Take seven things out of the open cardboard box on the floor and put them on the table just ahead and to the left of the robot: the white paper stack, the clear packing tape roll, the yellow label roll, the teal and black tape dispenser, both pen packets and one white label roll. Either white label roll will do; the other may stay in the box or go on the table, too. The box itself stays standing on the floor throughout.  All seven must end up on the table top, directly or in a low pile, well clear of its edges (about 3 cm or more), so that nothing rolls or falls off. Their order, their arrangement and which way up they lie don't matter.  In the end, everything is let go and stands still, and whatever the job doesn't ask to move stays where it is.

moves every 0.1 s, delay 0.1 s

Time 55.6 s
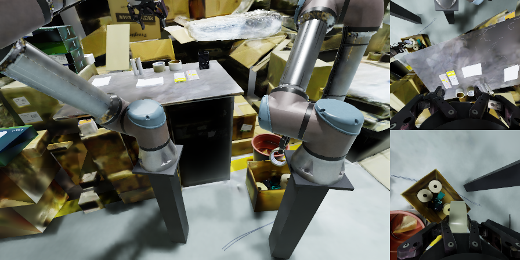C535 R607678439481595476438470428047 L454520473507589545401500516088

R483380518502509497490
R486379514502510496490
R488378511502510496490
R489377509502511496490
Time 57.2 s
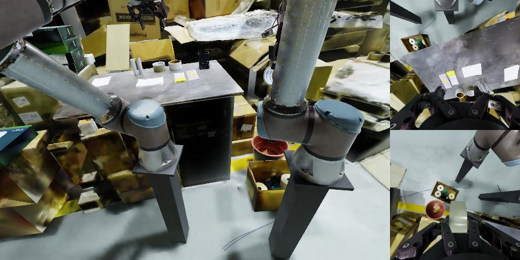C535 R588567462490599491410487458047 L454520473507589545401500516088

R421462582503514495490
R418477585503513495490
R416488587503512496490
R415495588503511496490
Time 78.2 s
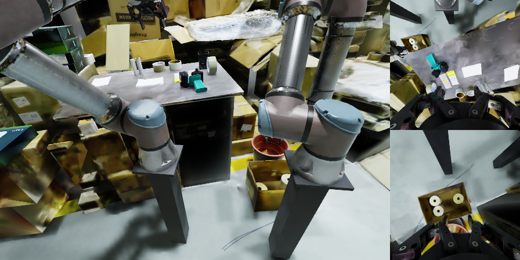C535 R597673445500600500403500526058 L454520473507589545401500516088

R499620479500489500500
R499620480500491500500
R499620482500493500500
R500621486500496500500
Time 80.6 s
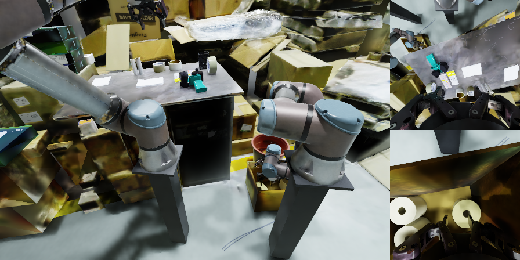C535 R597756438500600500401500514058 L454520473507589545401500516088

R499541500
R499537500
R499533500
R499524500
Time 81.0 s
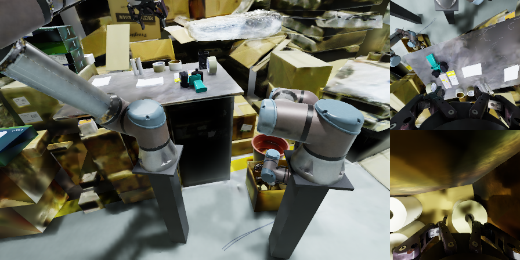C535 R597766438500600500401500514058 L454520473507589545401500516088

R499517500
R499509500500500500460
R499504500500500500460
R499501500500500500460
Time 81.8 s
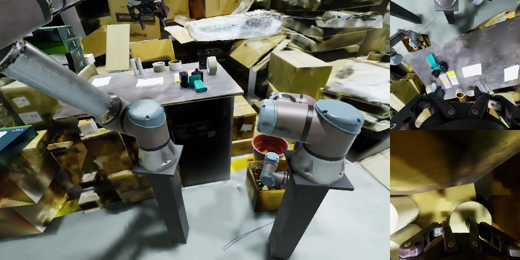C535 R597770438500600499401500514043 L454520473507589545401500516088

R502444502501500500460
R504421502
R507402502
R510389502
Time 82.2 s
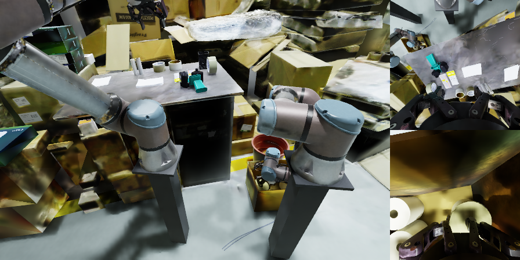C535 R597759438500600499401500514043 L454520473507589545401500516088

R512381502
R513383502
R513386501
R511406501
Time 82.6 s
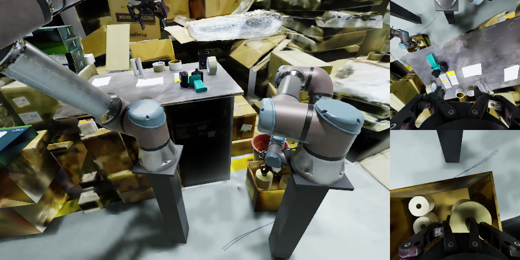C535 R600731439500600500401500514043 L454520473507589545401500516088

R509424500
R506449500
R503469500
R502483500
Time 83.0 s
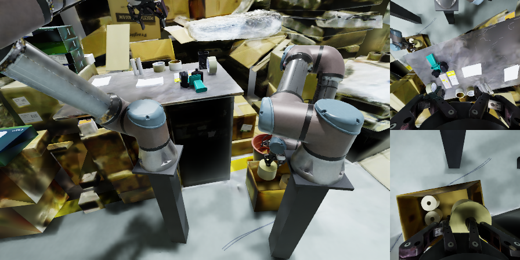C535 R602712439500600500401500514043 L454520473507589545401500516088

R501491501
R501495501
R500497501
R500498501
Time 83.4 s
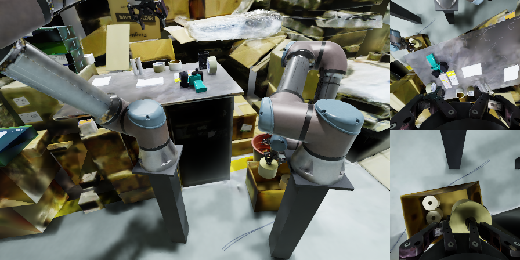C535 R602709439500600500401500514043 L454520473507589545401500516088

hold
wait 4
R499491502
R498481504
R497457508
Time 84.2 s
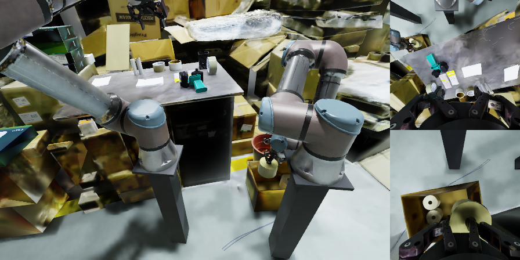C535 R602708439500600500401500514043 L454520473507589545401500516088

R495436512
R493415515
R492400517
R492390516
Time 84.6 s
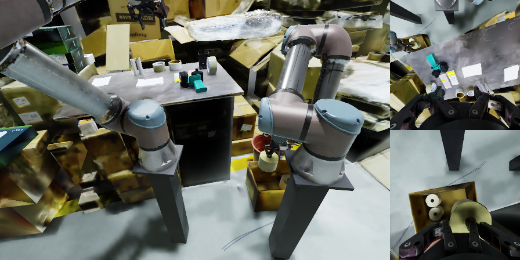C535 R602695442500600500401500514043 L454520473507589545401500516088

R492384515
R493381512
R493379510
R494379507
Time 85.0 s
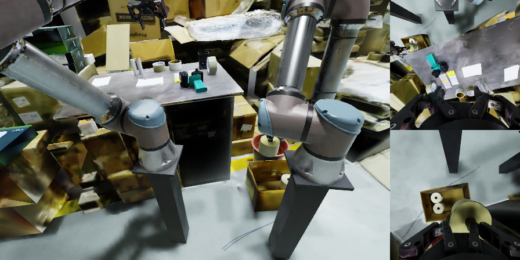C535 R600667446500600500401500514043 L454520473507589545401500516088

R494378505
R495378504
R495378504
R495377504
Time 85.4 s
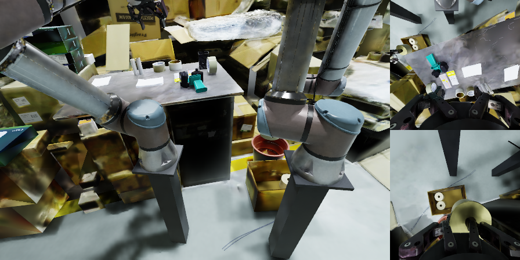C535 R599638448500600500401500514043 L454520473507589545401500516088

R495377504
R492377507
R488377510
R479380517
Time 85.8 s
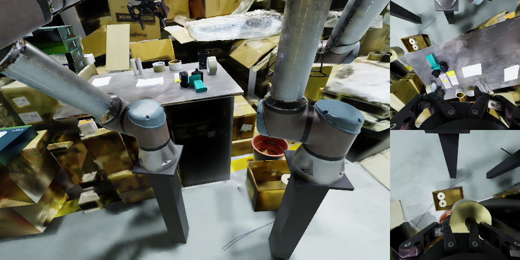C535 R598609450500600500401500514043 L454520473507589545401500516088

R470383523
R456393533
R445402541
R432419551
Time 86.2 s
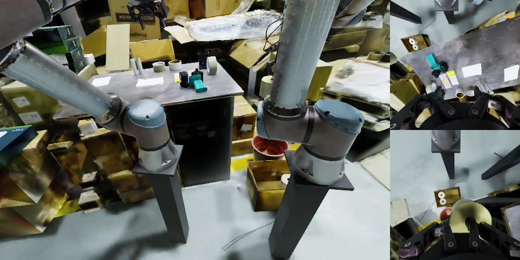C535 R592581456500600500401500514043 L454520473507589545401500516088

R422434558
R413453563
R407467567
R403481569
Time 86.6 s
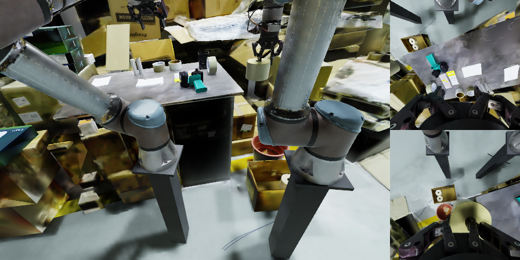C535 R575564469500600500401500514043 L454520473507589545401500516088

R401491571
R399498572
R399502572
R409518564
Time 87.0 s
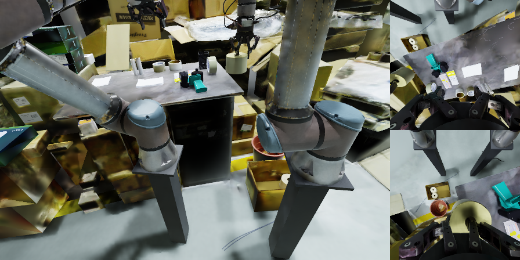C535 R552561486500600500401500514043 L454520473507589545401500516088

R419534556
R442542540
R461546527
R477540515
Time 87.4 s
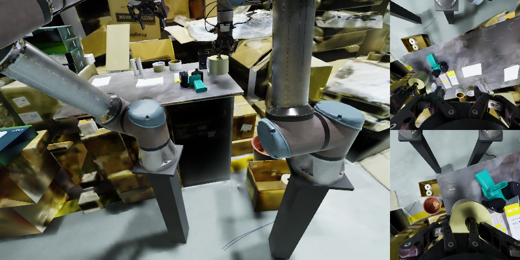C535 R532567499500600500401500514043 L454520473507589545401500516088

R488534508
R493524504500500500514
R496516502500500500512
R498510501500500500513
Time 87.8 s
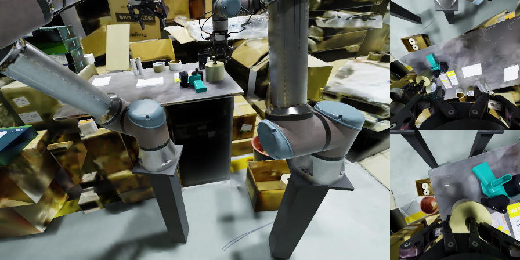C535 R528575502500600500401500514043 L454520473507589545401500516088

R498506500500500500513
R499503500500500500511
R499503499
R499502499
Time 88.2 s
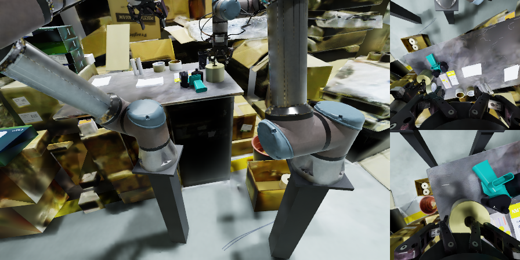C535 R528577503500600500401500514055 L454520473507589545401500516088

hold
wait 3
R500490500
R500480500
R505460497500499499500
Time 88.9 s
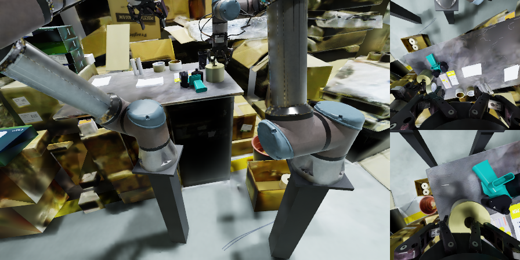C535 R528577502500600500401500514055 L454520473507589545401500516088

R509442495500497499500
R532443478501495499500
R553450463501494499500
R574466448501493499500
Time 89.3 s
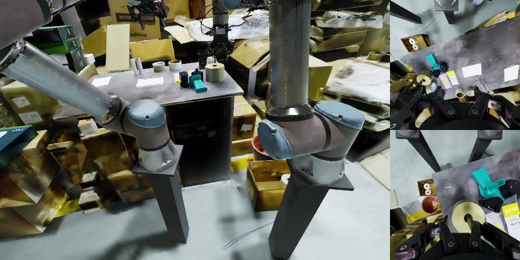C535 R530567500500600499401500512055 L454520473507589545401500516088

R586480438500492499500
R593491433500491499500
R596498430500490499500
R597508430501489499500
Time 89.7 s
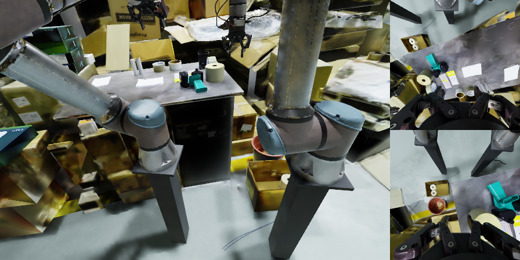C535 R550560487501600500400501505055 L454520473507589545401500516088

R597516430501488499500
R594529432501487498500
R592540435501486498500
R585556441501485498500
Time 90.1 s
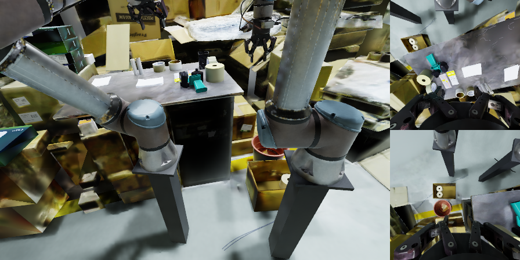C535 R573564470502600500400502496055 L454520473507589545401500516088

R580568447500484498500
R569582456500484498500
R561592463500484498500
R549602472501485498500
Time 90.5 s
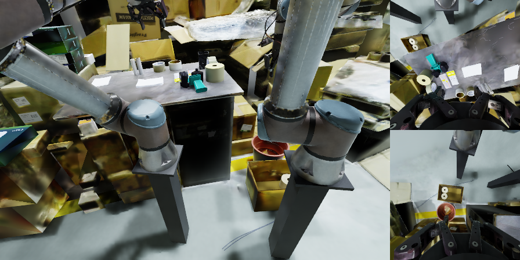C535 R592580458503600501402503482055 L454520473507589545401500516088

R541608478501485498500
R532613485501486498500
R526615489500486498500
R522617492500487498500
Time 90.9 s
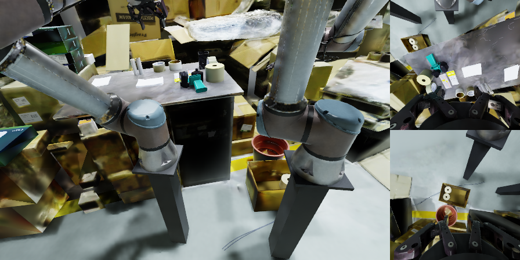C535 R603606453504600502405505470055 L454520473507589545401500516088

R520617494500487498500
R519618495500488498500
R519618495500488499500
R521618495500488499500
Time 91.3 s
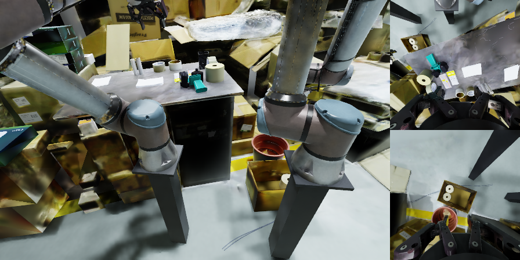C535 R608634452505600502409506460055 L454520473507589545401500516088

R523617495500489499500
R528617494501489499500
R532616494501490498500
R537615494501490498500
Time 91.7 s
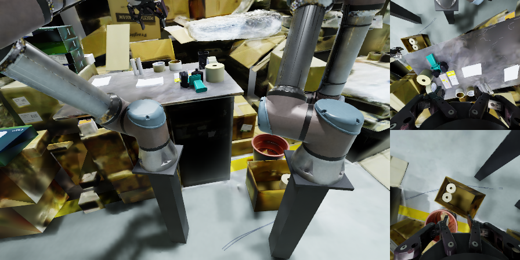C535 R614663451506600503413506451055 L454520473507589545401500516088

R541614494501490498500
R545612493500491499500
R548611493500492499500
R545612495500494499500
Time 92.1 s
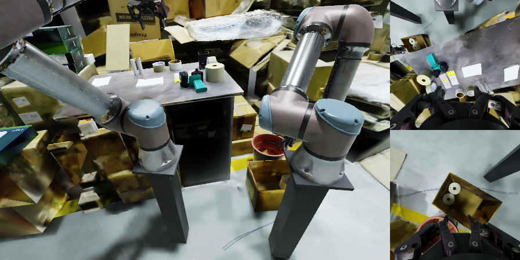C535 R623690450507600504417508444055 L454520473507589545401500516088

R541614496500495499500
R533616499500497500500
R525618500
R519614502
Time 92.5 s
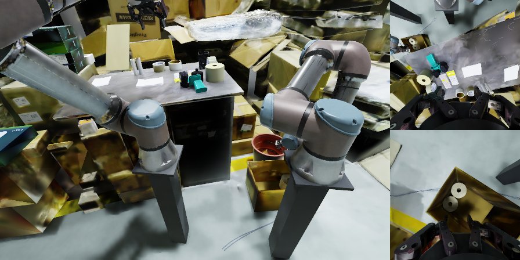C535 R633718449507600504420508440055 L454520473507589545401500516088

R514609503
R510589503
R507572502
R505547501
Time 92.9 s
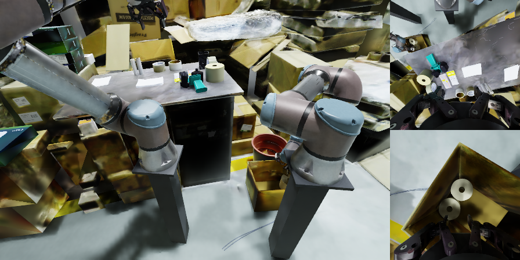C535 R636743450507600504420508440055 L454520473507589545401500516088

R504529501
R503515500
R502507500
R502503500
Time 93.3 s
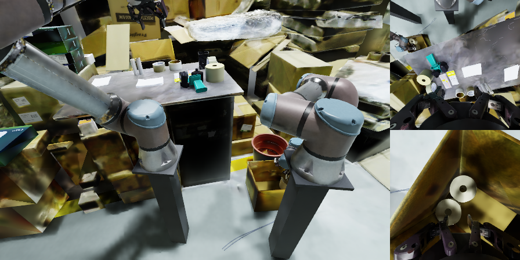C535 R637752450507600504420508440055 L454520473507589545401500516088

R502501501
hold
hold
hold
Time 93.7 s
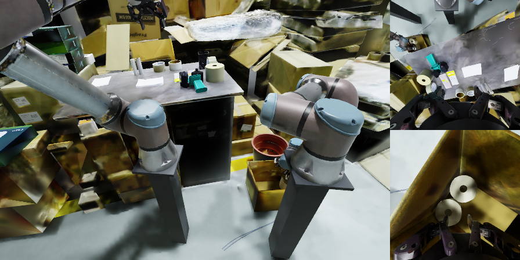C535 R637753450507600504420508440055 L454520473507589545401500516088

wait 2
R501509501
R503519501
R503531502
R503541501
R503542502
R503541501
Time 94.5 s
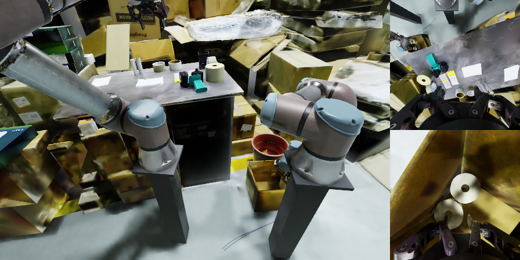C535 R638759451507600504420508440055 L454520473507589545401500516088

R502537501
R502533501
R501525500
R500517500
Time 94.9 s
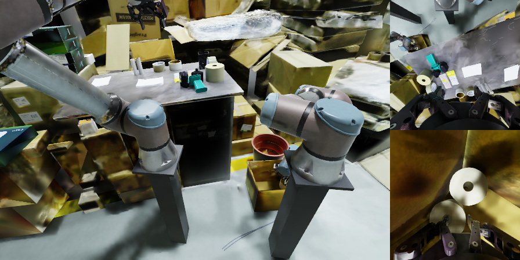C535 R639768451507600504420508440055 L454520473507589545401500516088

R500510499500500500460
R499505499500500500460
R499501499500500500460
hold
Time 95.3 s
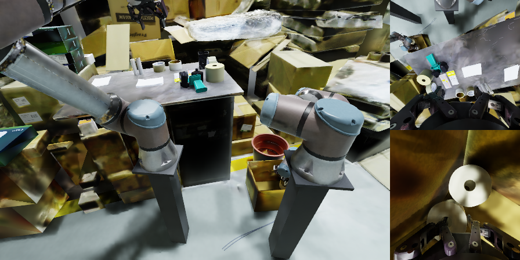C535 R639771451507600504420508440050 L454520473507589545401500516088

R499491499500500500460
R498482499500500500460
R497462498500500499460
R498443500
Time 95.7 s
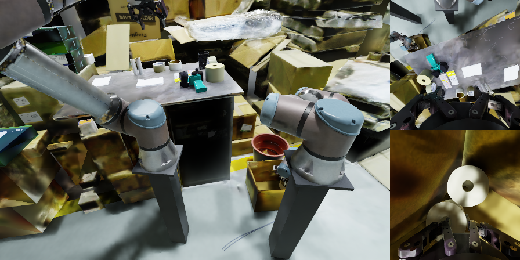C535 R639770450507600504420507440044 L454520473507589545401500516088

R495420499
R493401498
R492388498
R491380497
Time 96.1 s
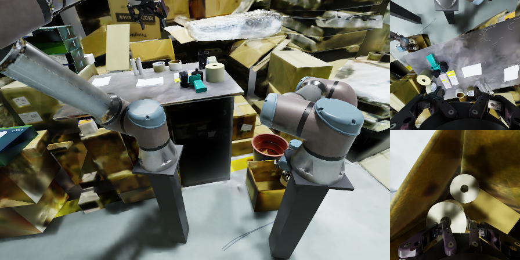C535 R638753450507600504420508440044 L454520473507589545401500516088

R490381497
R490385496
R492404497
R493423497
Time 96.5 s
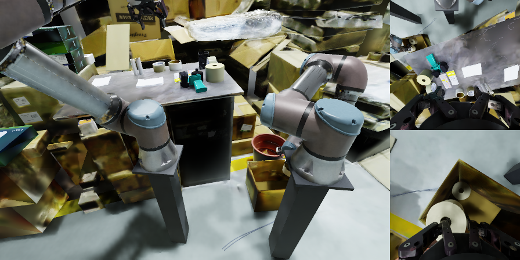C535 R635722449507600504420508440044 L454520473507589545401500516088

R495449498
R497468499
R498483500
R499491500
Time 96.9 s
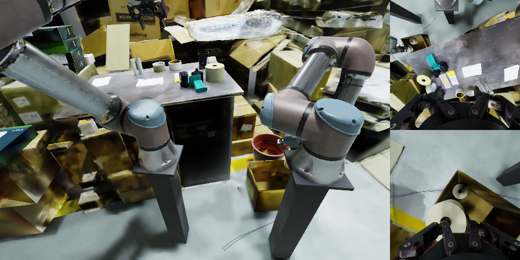C535 R634711449507600504420508440044 L454520473507589545401500516088

R499495500
R500497500
R500498500
hold
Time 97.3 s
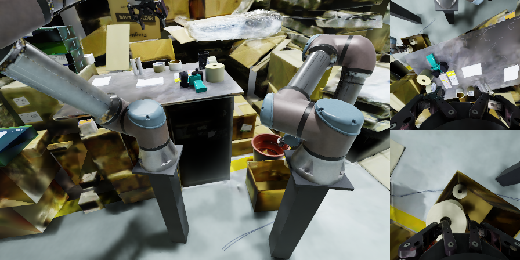C535 R634709449507600504420508440044 L454520473507589545401500516088

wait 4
R495492501
R489483501500499501490
R478462502500498501490
R467445503500497501490
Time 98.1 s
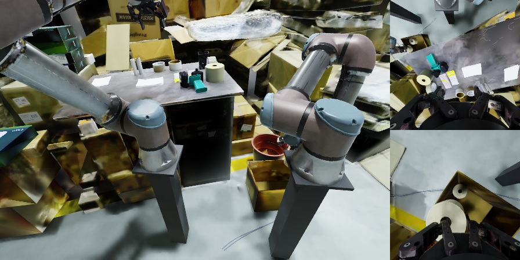C535 R633707449508600504421509440044 L454520473507589545401500516088

R458425504500496500490
R453410504500495500490
R452400503500494500490
R454393502500493500490
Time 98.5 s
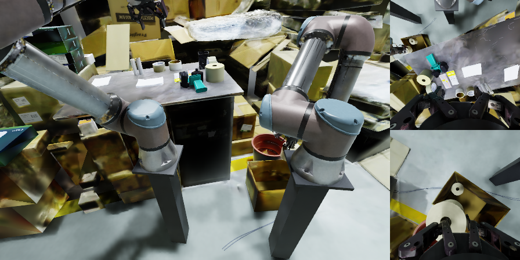C535 R623688451507600505423509437044 L454520473507589545401500516088

R458389501500493500490
R462386501500492500490
R468384500500492500490
R473383499500492500490
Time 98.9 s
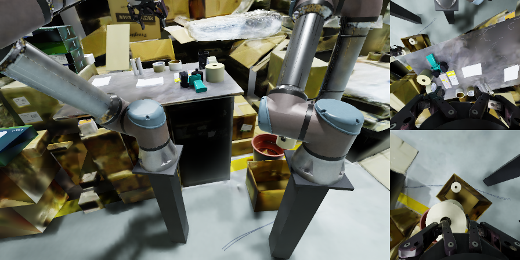C535 R615664451507600505426509433044 L454520473507589545401500516088

R476382499500491500490
R479381498500491500490
R480380498500490501490
R481380499500490500490
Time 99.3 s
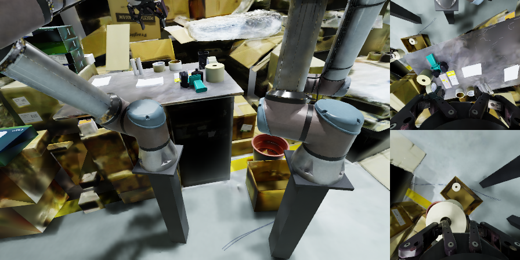C535 R608632452507600506432509427044 L454520473507589545401500516088

R478380499500490501490
R476380500500490500490
R468382502500489500490
R461384504500488500490
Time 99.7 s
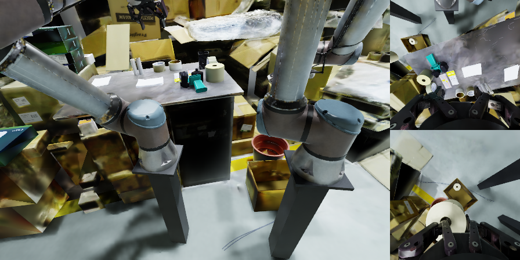C535 R604607452506600506437509422044 L454520473507589545401500516088

R448391507500488500490
R438397509500487500490
R423410513500488500490
R412422516500488500490
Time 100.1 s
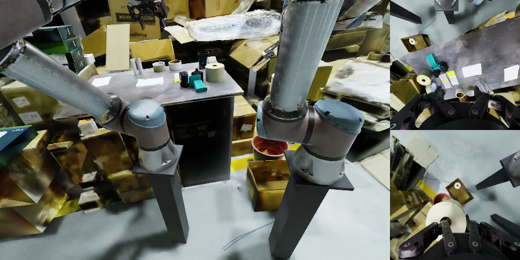C535 R593581454506600507446509417044 L454520473507589545401500516088

R401439519500489500490
R393453521500489500490
R388469522499490500490
R384481523499491500490
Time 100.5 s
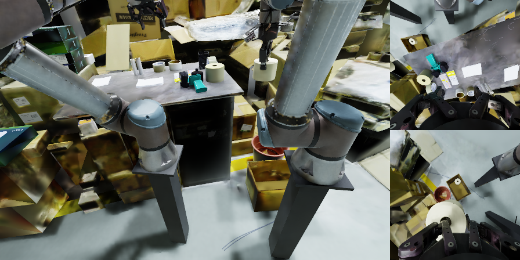C535 R570564459505600508454509412044 L454520473507589545401500516088

R382491524499493500490
R381498525500493500490
R393517522500495500490
R405533520500496500490
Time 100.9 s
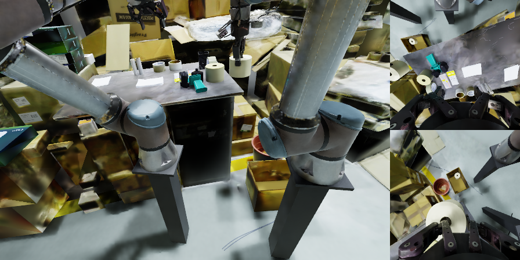C535 R539561465504600507461508408044 L454520473507589545401500516088

R432542514
R455545509
R475540505
R487534502
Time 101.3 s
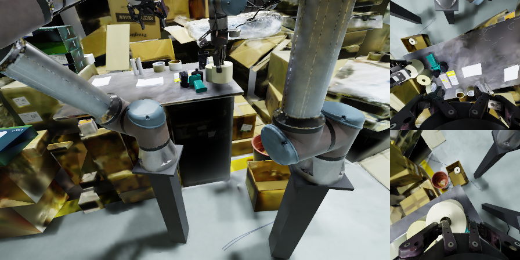C535 R524570469504600508462509408044 L454520473507589545401500516088

R494525500500499500514
R498517500500500500511
R499510500500500500511
R500506500500500500511
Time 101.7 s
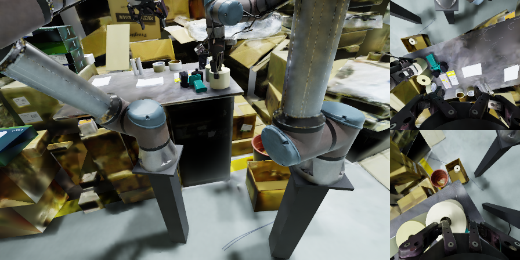C535 R522576469504600508463509408044 L454520473507589545401500516088

R500503500499500500510
R500503499
R500502499
hold
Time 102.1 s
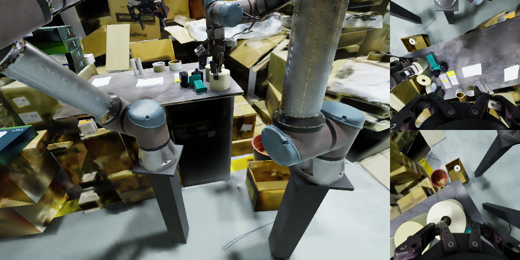C535 R522577469504600508463509408055 L454520473507589545401500516088

hold
hold
hold
hold
